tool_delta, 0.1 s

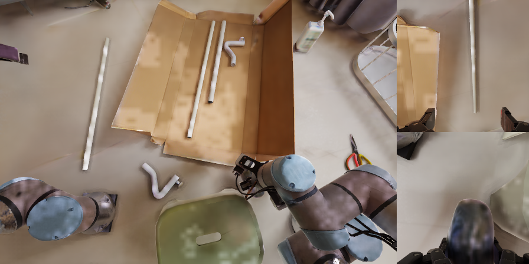R 190 678 58, -1 100 4, -93 0 -37, 59. L -473 326 316, 1 86 50, -100 -1 3, 88. Camera 756, -2 94 35, 100 2 0

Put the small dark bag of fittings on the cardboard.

R500501498500500500460
